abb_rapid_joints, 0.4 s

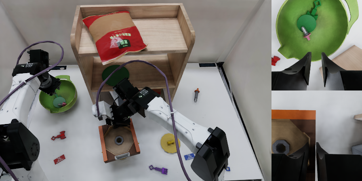R joints 45 118 110 -55 -36 -51, 283 90 157, -16 67 -73, 97 25 3, 12. L joints 7 113 107 -58 -15 -54, 457 381 163, 38 32 -87, 86 -46 21, 20. Camera 0 11 831, 56 -2 -83, -1 -100 2
T_ROB_R: MoveAbsJ [44.9,118.0,109.5,-54.6,-36.1,-51.2], vmax, fine, tool0;
T_ROB_R: g_MoveTo 11.9;
T_ROB_L: MoveAbsJ [6.7,113.5,107.4,-58.0,-15.5,-54.3], vmax, fine, tool0;
T_ROB_L: g_MoveTo 20.4;

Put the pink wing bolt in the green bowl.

T_ROB_R: MoveAbsJ [44.0,118.2,108.7,-53.8,-38.2,-50.9], vmax, fine, tool0;
T_ROB_R: g_MoveTo 0.0;
T_ROB_L: g_MoveTo 21.2;
